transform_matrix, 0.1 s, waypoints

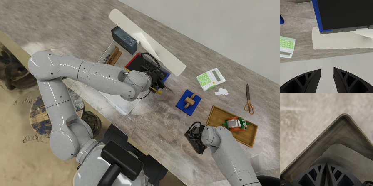R 345 -269 35, 0 0 -100, 92 38 0, 0. L 476 101 250, 73 -9 -67, 16 99 5, 27. Camera 119 -26 954, 28 20 -94, 57 -82 0
right matrix: -0.380 0.925 0.004 0.345 0.925 0.380 0.002 -0.269 0.001 0.004 -1.000 0.035; gripper: 0.000
left matrix: -0.660 0.158 0.735 0.476 0.141 0.986 -0.086 0.101 -0.738 0.047 -0.673 0.250; gripper: 0.027

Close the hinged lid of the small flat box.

right matrix: -0.389 0.921 0.002 0.345 0.921 0.389 0.001 -0.269 0.000 0.002 -1.000 0.035
left matrix: -0.661 0.161 0.733 0.477 0.140 0.986 -0.090 0.100 -0.737 0.043 -0.674 0.250; gripper: 0.026
